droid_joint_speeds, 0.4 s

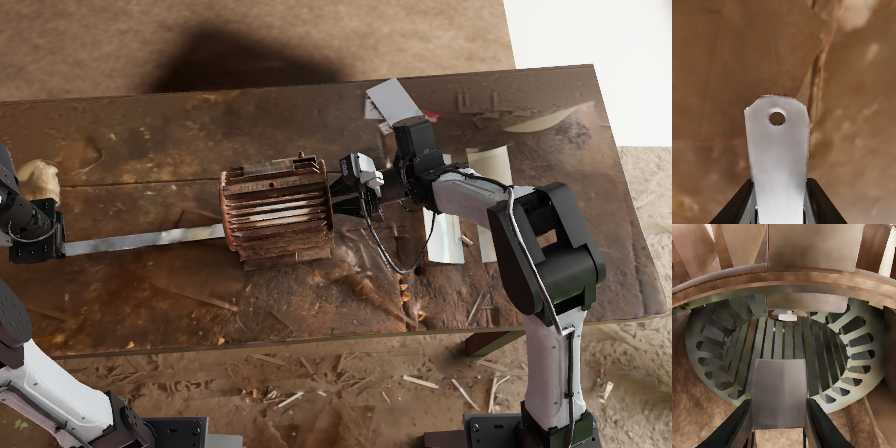R joints 22 129 79 2 -70 -51, 383 13 83, -14 96 -25, 98 16 8, 26. L joints 27 111 78 -56 -2 -73, 315 480 45, 0 4 -100, 98 18 1, 24. Camera 5 9 872, 39 -1 -92, -1 -100 1

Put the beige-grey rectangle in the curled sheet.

[0.00, 0.00, -0.01, 0.02, 0.00, 0.00, 0.77, 0.00, 0.00, 0.00, 0.00, 0.00, 0.00, 1.00]
